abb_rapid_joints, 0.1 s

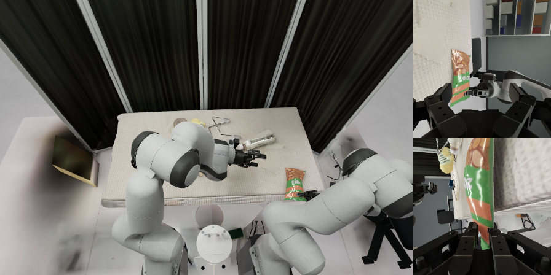R joints -62 35 -5 -131 42 97 -126, 255 -445 30, 31 89 -34, -11 -32 -94, 11. L joints -21 20 -16 -132 -111 126 19, 389 -229 159, -2 -96 -29, -1 -29 96, 82. Camera -160 47 1185, 56 0 -83, -1 -100 0
T_ROB_R: MoveAbsJ [-61.5,34.5,-4.5,-130.7,42.3,97.4,-126.4], vmax, fine, tool0;
T_ROB_R: g_MoveTo 11.3;
T_ROB_L: MoveAbsJ [-20.5,20.1,-16.3,-131.8,-111.2,125.5,19.1], vmax, fine, tool0;
T_ROB_L: g_MoveTo 82.2;

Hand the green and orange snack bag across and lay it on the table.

T_ROB_R: MoveAbsJ [-60.9,30.9,-3.2,-131.9,41.9,91.9,-123.6], vmax, fine, tool0;
T_ROB_R: g_MoveTo 0.5;
T_ROB_L: MoveAbsJ [-20.4,20.1,-16.4,-131.8,-111.2,125.6,19.1], vmax, fine, tool0;
